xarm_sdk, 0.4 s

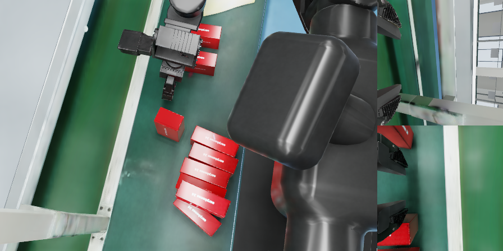R 301 -191 53, 11 -1 -99, -4 -100 0, 49. L 374 339 279, 93 -24 -27, -25 -97 2, 82. Camera 183 174 994, 5 -26 -96, -98 -19 0
right.set_servo_cartesian([301.3, -190.9, 53.1, 179.9, -6.1, -2.3])
right.set_gripper_position(500)
left.set_servo_cartesian([373.6, 339.2, 279.0, 175.8, -74.3, -10.2])
left.set_gripper_position(850)

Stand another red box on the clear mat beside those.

right.set_servo_cartesian([293.1, -191.3, 110.3, 180.1, -4.2, -3.9])
right.set_gripper_position(516)
